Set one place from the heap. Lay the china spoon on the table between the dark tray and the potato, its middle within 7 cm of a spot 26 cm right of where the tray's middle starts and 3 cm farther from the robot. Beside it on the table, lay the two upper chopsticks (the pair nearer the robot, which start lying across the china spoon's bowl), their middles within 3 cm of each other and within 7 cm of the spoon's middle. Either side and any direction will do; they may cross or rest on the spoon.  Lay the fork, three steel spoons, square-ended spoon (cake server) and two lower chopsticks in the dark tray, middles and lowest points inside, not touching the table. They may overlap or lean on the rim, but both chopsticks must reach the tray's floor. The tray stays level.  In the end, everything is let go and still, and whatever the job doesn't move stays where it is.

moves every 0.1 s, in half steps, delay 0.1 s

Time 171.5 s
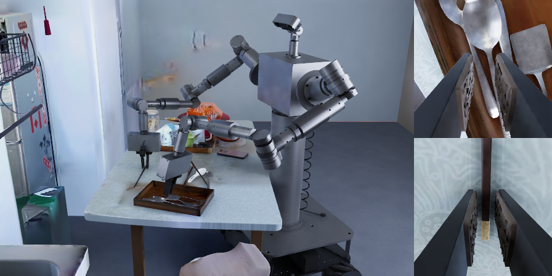C521 R429709724499600500400499509014e485647795 L463698633475597501557514581016e547618570

R500482500
R500482500
R498482499500484500500
R500482500500468500500
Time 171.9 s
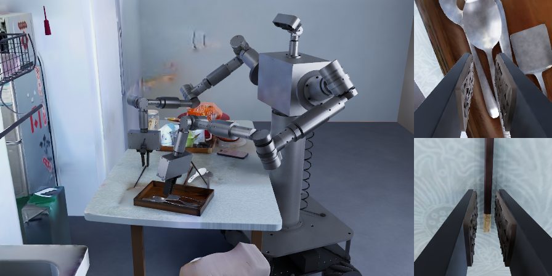C521 R430707724499600500400499506014e484646795 L463698633475597501557514581016e547618570

R500482500500466500500
R500482500500466500500
R500488500500480500500
R498496499
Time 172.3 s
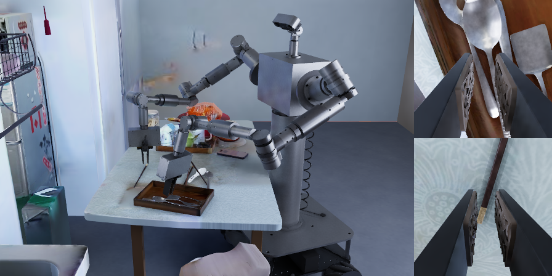C521 R430703724499600500402499482014e482645796 L463698633475597501557514581016e547618570

hold
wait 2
R514496492e500500500
R550488469502496501500e501502496
R598480447503492503500e501502492
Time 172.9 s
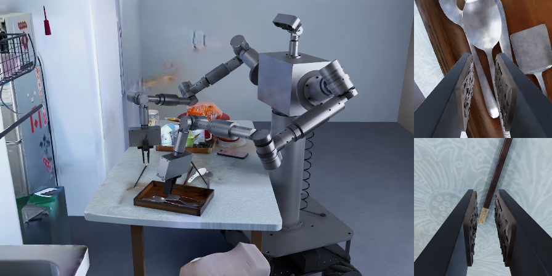C521 R432702723499600500402499481014e482644796 L463698633475597501557514581016e547618570

R642480437505488504500e503504491
R672484450508484503500e502504488
R684492476510482502500e502502490
R673500500510484502500e502502490
